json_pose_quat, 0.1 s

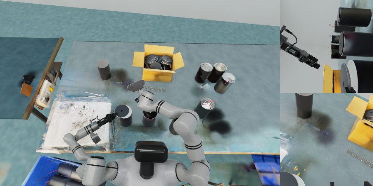R 454 26 274, 53 5 -85, 41 -89 20, 63. L 363 201 185, 56 -83 0, -5 -3 -100, 3. Camera -82 45 1189, 53 0 -85, 2 -100 2
{"right": {"position": [0.454, 0.026, 0.274], "rotation": [0.039, 0.932, 0.231, 0.276], "gripper": 0.063}, "left": {"position": [0.363, 0.201, 0.185], "rotation": [0.186, -0.224, 0.671, -0.682], "gripper": 0.003}}

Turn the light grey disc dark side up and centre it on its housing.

{"right": {"gripper": 0.064}, "left": {"position": [0.363, 0.200, 0.181], "rotation": [0.195, -0.216, 0.674, -0.679], "gripper": 0.000}}
